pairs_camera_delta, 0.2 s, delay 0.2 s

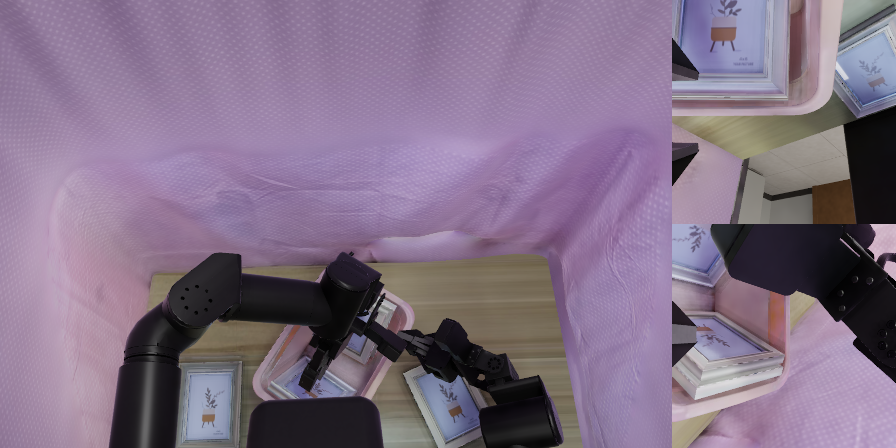R 137 226 1182, -71 -19 68, 54 -77 35, 0. L -46 296 1158, -40 86 32, -35 17 -92, 45. Camera 1412, -1 -41 -91

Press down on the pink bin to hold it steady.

R: position x=+2 y=-5 z=-10 rotation rx=+1.0 ry=+0.2 rz=-0.2 | L: position x=+2 y=-8 z=-6 rotation rx=+0.7 ry=+0.2 rz=-0.1 grip=+1
